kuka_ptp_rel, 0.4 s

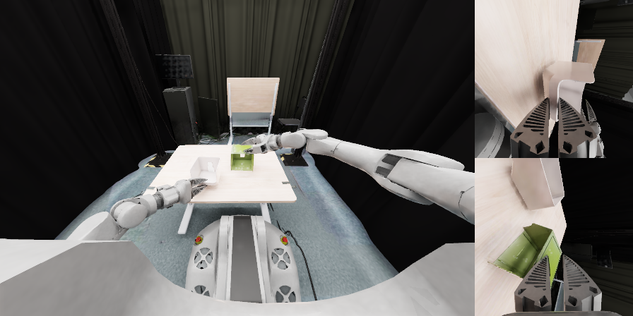R joints -26 -43 -66 -74 -24 20 22, 493 -17 154, 60 66 -46, 31 34 89, 34. L joints 110 45 -4 -114 -142 15 19, 283 196 60, 79 -50 -37, 42 -2 91, 21. Base. Camera -238 24 554, 84 0 -55, 0 -100 0

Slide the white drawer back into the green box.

R: GRIP(35.7)
L: PTP_REL {A1 0.11, A2 -2.08, A3 2.73, A4 -3.63, A5 2.83, A6 -4.21, A7 1.15}
L: GRIP(0.0)
